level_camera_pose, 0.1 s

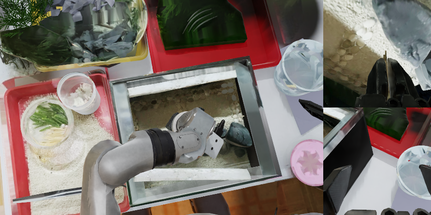R 319 621 178, -55 59 59, 76 6 65, 81. L 30 744 114, -23 97 8, -53 -5 -85, 3. Camera 843, 0 98 22, 100 0 0
R580655294445559559576506565081 L507686279477597508447495415003

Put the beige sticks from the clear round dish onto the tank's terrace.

R580655295 L507686281475596511445496416000
